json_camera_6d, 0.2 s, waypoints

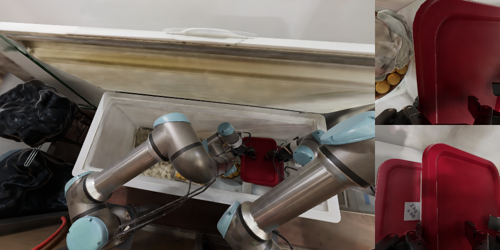R 494 209 999, -34 50 80, -93 -27 -24, 67. L 370 206 1032, 58 62 53, 74 -12 -66, 75. Camera 1456, -7 -37 -92
{"right": {"position": [0.494, 0.209, 0.999], "rotation": [-0.095, 0.827, -0.555, -0.934, -0.267, -0.237], "gripper": 0.067}, "left": {"position": [0.370, 0.206, 1.032], "rotation": [0.346, -0.778, 0.524, 0.737, -0.120, -0.665], "gripper": 0.075}}

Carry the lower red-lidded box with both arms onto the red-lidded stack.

{"right": {"position": [0.491, 0.214, 1.002], "rotation": [-0.092, 0.824, -0.559, -0.930, -0.272, -0.248], "gripper": 0.034}, "left": {"position": [0.376, 0.208, 1.031], "rotation": [0.349, -0.783, 0.515, 0.723, -0.125, -0.680], "gripper": 0.036}}
